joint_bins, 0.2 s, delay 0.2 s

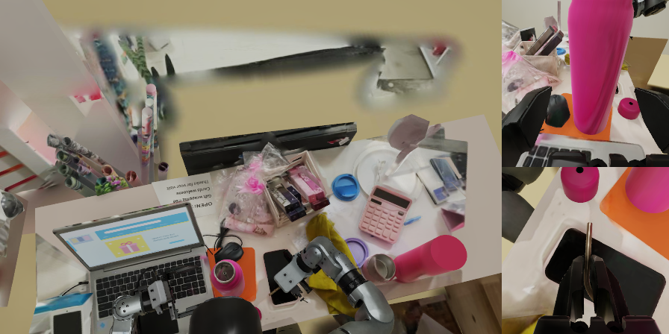R joints -36 -55 38 3 4 -17 82, 174 -118 39, -35 51 -79, 83 55 -1, 5. L joints 8 42 10 -23 -36 5 -72, 177 92 146, 22 -97 -10, -98 -22 1, 82. Camera 67 -31 1123, 39 -3 -92, -9 -100 -1

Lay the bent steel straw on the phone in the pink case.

116 124 147 140 136 117 121 0 128 128 128 128 128 128 128 255
